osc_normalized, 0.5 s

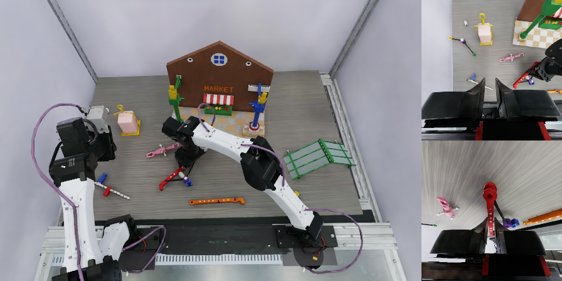R 256 127 44, 4 8 -100, -74 -67 -9, 12. L 243 339 237, 76 0 -66, 0 -100 1, 23. Camera -162 7 966, 50 1 -87, -1 -100 -2

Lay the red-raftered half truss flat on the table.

[0.002, 0.004, 0.005, 0.012, 0.003, -0.002, 1.00, 0.001, -0.002, 0.003, 0.000, 0.000, 0.000, 0.48]
